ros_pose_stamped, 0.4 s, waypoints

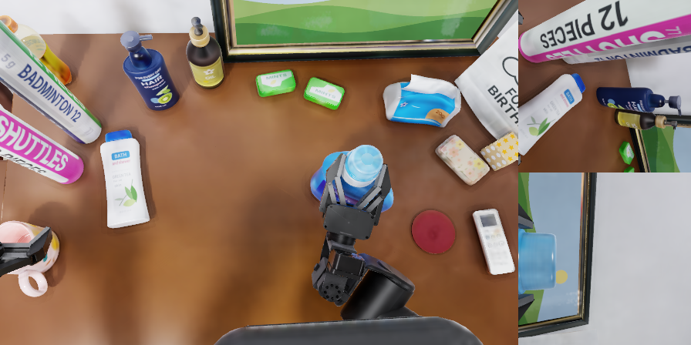R 334 -132 207, 90 -25 35, -27 -96 1, 62. L 258 425 196, 74 -33 -59, -40 -92 1, 107. Camera 154 43 827, 26 0 -97, -1 -100 0
right_pose: {position: {x: 0.3344, y: -0.1316, z: 0.2072}, orientation: {x: 0.566, y: -0.072, z: 0.813, w: 0.114}}
right_gripper: {position: 0.0618}
left_pose: {position: {x: 0.2575, y: 0.4245, z: 0.1965}, orientation: {x: 0.874, y: -0.179, z: 0.441, w: 0.098}}
left_gripper: {position: 0.1066}

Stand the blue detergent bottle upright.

right_pose: {position: {x: 0.3353, y: -0.1318, z: 0.2064}, orientation: {x: 0.566, y: -0.072, z: 0.813, w: 0.114}}
right_gripper: {position: 0.1008}
